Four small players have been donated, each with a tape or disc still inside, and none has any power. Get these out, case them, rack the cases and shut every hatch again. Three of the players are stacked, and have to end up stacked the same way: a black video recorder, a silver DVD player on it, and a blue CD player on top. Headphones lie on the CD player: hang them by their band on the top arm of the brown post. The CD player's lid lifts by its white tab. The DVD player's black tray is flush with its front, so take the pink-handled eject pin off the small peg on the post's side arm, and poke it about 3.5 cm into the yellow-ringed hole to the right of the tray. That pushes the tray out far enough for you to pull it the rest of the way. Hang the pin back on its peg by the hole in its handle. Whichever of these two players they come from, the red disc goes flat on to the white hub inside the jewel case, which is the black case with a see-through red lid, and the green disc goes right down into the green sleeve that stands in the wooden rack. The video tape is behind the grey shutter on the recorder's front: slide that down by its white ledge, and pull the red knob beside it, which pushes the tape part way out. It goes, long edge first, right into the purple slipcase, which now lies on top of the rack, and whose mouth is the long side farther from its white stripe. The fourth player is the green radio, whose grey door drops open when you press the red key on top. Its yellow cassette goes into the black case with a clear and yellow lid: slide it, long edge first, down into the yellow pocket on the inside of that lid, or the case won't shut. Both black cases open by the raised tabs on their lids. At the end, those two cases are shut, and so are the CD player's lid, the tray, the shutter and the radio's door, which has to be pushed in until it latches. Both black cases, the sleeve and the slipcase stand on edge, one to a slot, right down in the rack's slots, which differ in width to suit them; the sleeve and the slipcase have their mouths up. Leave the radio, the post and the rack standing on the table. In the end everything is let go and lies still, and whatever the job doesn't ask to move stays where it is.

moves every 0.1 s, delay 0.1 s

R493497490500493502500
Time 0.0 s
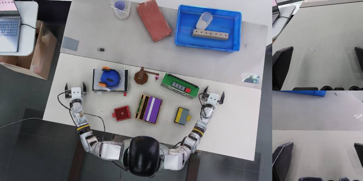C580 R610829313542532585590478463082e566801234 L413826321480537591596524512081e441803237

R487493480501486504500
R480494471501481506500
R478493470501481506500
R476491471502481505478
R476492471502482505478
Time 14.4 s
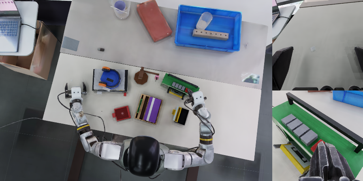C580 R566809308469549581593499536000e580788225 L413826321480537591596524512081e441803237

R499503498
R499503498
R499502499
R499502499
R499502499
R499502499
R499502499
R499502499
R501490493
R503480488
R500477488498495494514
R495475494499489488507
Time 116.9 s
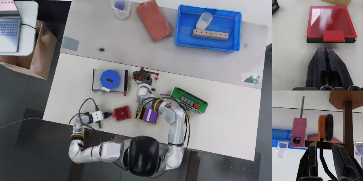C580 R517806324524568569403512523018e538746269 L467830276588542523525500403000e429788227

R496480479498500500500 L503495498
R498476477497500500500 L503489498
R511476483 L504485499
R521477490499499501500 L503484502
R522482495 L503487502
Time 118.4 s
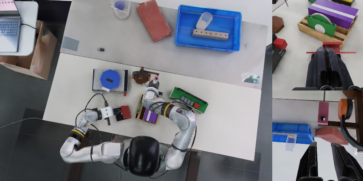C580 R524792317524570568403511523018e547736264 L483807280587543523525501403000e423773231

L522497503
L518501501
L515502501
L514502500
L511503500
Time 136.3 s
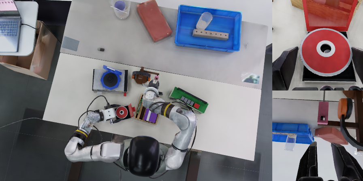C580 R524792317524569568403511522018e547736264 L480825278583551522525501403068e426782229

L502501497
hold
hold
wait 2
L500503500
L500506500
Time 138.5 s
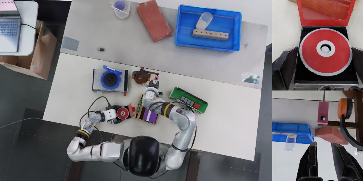C580 R524792317524569568403511522018e547736264 L481830277584550521525499403068e427786230

hold
R495504491495497505500 L499501500499500500514
R491508483490494510500 L499501500499500500510
R488512475486491514500 L499501499499500500506
R484516472484490515500
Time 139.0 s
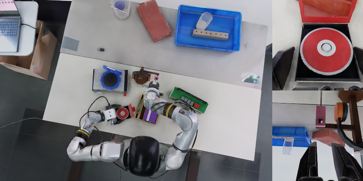C580 R522793314514576564402504517018e551736263 L480831277583551521525499403078e427786229

R485516471484490515500 L493493498
R484515470485490515500 L484489496
R484514469485489516495 L474480497
R483515468485489516495 L469475499
R487510478489492511500 L479480503
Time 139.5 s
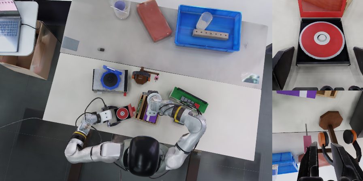C580 R517800302487588546401483504015e559738261 L473827274583552519524497403078e426781228

R488508479491493510495 L481476508
R488508478491494511500 L478472510
R489509477490494511500 L475472509
R487510475490493511500 L475469512
R487510474489493513500 L473468512
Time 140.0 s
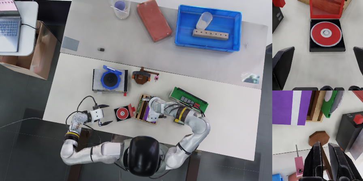C580 R513804293469590531405467499010e564742259 L462816276584551519524497403078e423772227

R488509476490494512500 L475470512
R486510473490493514500 L484479510503499500500
R483511470489492516500 L493489507
R481513469489492517490 L497495504
R481512474491492515490 L498496504
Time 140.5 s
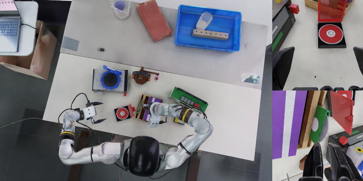C580 R508809283449585515414449499001e567747259 L458810278584551520524498403078e423769228

R484510479493494513500 L498496503
R485508485495495511500 L498497503
R486507490496497509500 L498498502
R487506492497497507500 L499499502
R489505495497498506500
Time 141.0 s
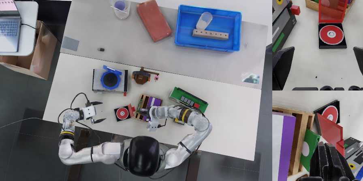C580 R502813277437577505423437499000e568753260 L458809279584550520524499403078e423769228

R490504496498499506500
R491504496498499506500
R491503495498499505500
R491503495497498505500
R493502496498499504500
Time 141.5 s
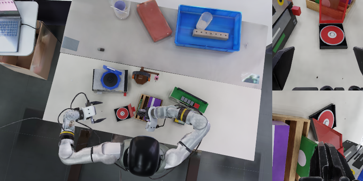C580 R499815276431573503427431500000e567756262 L458809279584550521524499403078e423769228

R495501497
R496499496
R497499496
R497499496
R497499496
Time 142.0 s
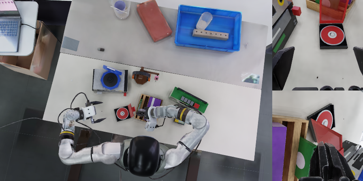C580 R499815276430572503428430501000e567757262 L458809279584550521524499403078e423769228

R498499497
R498499497
R499499498
hold
hold
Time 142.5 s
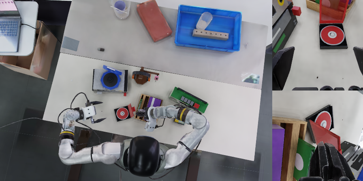C580 R498815276430571502429430500000e566757263 L458809279584550521524499403078e423769228

hold
R492499497499499499500
R485497495499498499500
R475496493
R471495494
R467499494
R468504494
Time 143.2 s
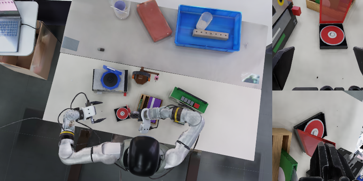C580 R488815272431572499428431498000e560760267 L458809279584550521524499403078e423769228

R471511496
R473516496
R479520500
R485520502
R490519502
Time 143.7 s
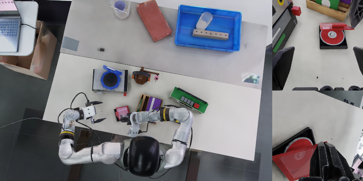C580 R476821269430571499429430500000e550766271 L458809279584550521524499403078e423769228

R495512502
R498511503
R499511502
R499512501
R500511502
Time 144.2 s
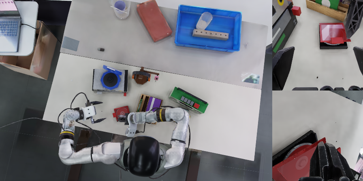C580 R473826269430572500428430501000e547770271 L458809279584550521524499403078e423769228

R500510501
R499510501
R499510500
R500508501
R501505500
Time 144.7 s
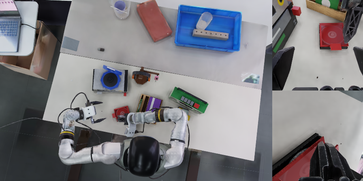C580 R473830269430571500429430501000e546773271 L458809279584550521524499403078e423769228

R501503501
R502503500
R502503500
R502503500
R502503500
R502503500
R502502499
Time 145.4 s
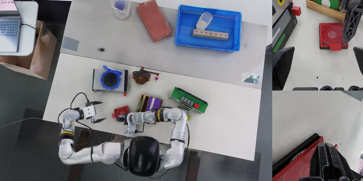C580 R472830269429571501429429500000e546772271 L458809279584550521524499403078e423768228

R501502499
R506490499 L491491501
R510479500 L482482503
R506469504494504504500 L476475506
R495462509489508511500 L475473507
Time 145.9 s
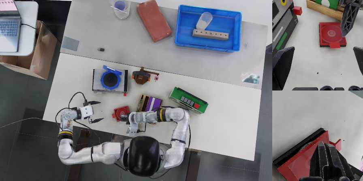C580 R476825271431572502428431504000e549770270 L452804280584551520523499403078e423767229

R490462515485512514500 L483482504
R487461521485514515500 L491491503
R486460526485515515500 L498497501
R486460528485515516500
R489470520490510511500 Le500492503
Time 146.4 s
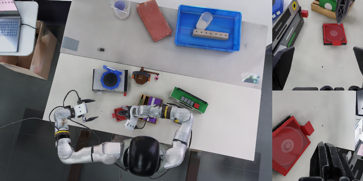C580 R473812280420560503444423532000e553769270 L449800280584550520524499403078e423765230

R490469521491510511500 Le500491503
R489466524490511512500
R490469520491509512500
R491469522490510512500
R490465525489511513500
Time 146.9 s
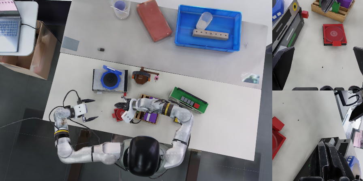C580 R470803288414550506459423549000e552769270 L449800280584550520524499403078e423764230

R491469521491509511500
R492468523490510512500
R493464526489511513500
R493467522491510512500 Le501493503
R495467524490510512500 Le501493503
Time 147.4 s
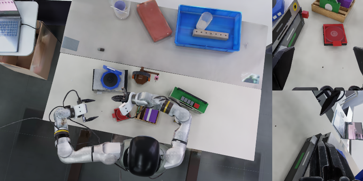C580 R467794297410541512475427564000e550770270 L449800280584550520524499403078e423763230

R496463527489511513500
R496467523491509512500
R498466524490510512500
R499463526489511513500
R499468522491509511500
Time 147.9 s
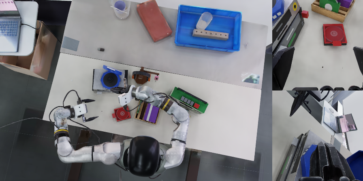C580 R466783307407531520496437578000e547769271 L449800280584550520524499403078e423762231

R502467524490510511500
R503464527489512512500
R503468522491510510500
R506470522490510511500 Le501494503
R508469526489512511500 Le501494503
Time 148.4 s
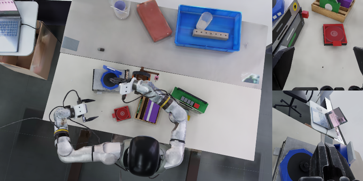C580 R468775317408524530515450586000e544767272 L449800280584551520524499403078e423761231

R510469532487516512500
R510473533486517512500
R510482532485517511500
R509488531485517510500
R506491521490512507500
